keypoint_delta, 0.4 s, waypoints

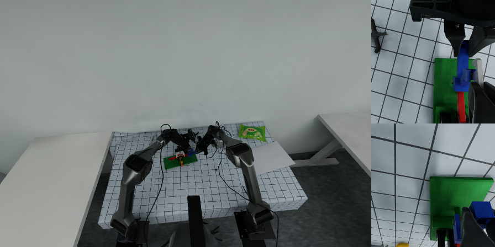R 58 908 542, -43 90 -11, 26 0 -97, 16. L -1 833 524, 45 88 14, 25 3 -97, 5. Camera 984, -2 75 66, 100 3 0

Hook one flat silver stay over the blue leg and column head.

R501500500502499485494499516 L495512500496502500498503491
